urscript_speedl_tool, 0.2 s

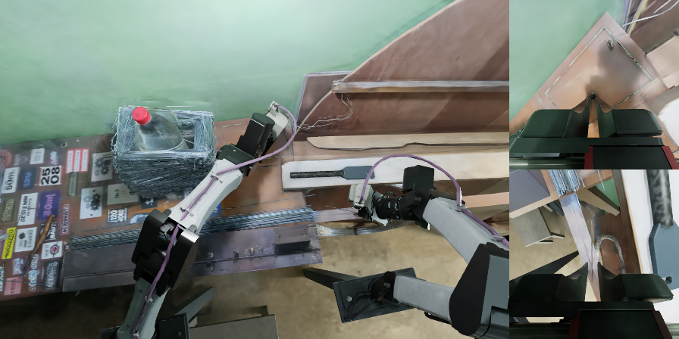R 298 810 127, -63 77 15, 23 -1 97, 19. L 3 794 333, 23 74 63, 81 21 -55, 11. Camera 814, 0 95 30, 100 0 0

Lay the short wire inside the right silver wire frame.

speedl(in_tool([0.002, -0.002, 0.001, -0.01, 0.00, -0.02]), a=5) # right
rq_move(255) # right
speedl(in_tool([0.000, -0.002, 0.000, 0.01, 0.00, 0.00]), a=5) # left
rq_move(183) # left
